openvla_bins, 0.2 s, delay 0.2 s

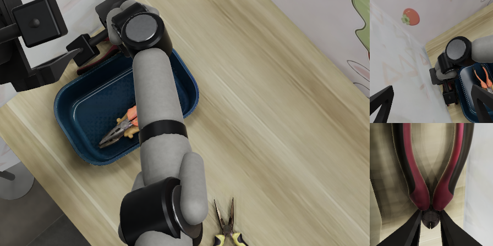R -106 -170 1054, -7 2 100, -55 -84 -2, 22. L -158 -129 690, 59 -39 71, 33 91 24, 89. Camera 1017, 0 -21 -98

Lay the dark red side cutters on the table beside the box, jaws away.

127 126 127 129 128 128 105 128 128 128 128 128 128 253
